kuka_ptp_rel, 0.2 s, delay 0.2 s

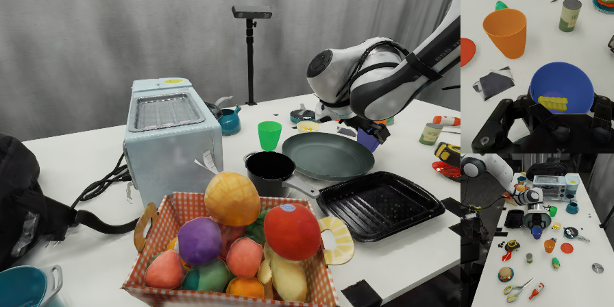R joints -3 56 -3 -85 -50 117 -44, 623 -213 49, -22 -69 -69, -96 30 1, 74. Camera 398 512 386, 68 -52 -52, -62 -78 -4

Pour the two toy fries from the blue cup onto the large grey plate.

PTP_REL {A1 -0.03, A2 -3.39, A3 0.20, A4 -2.05, A5 0.34, A6 -0.99, A7 -1.02}
GRIP(34.1)
